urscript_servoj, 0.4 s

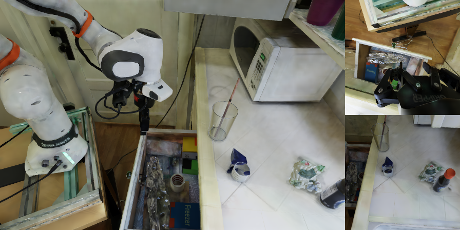R joints 9 -21 -24 -165 -20 135 15, 290 -77 16, -18 -4 -98, 21 97 -8, 67. Camera 211 -565 555, 27 66 -70, 92 -38 0
servoj([0.1651, -0.3700, -0.4269, -2.8736, -0.3499, 2.3622, 0.2593])
rq_move(52)

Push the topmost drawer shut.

servoj([0.3092, 0.0006, -0.3279, -2.9501, -0.1111, 2.7560, 0.4683])
rq_move(51)
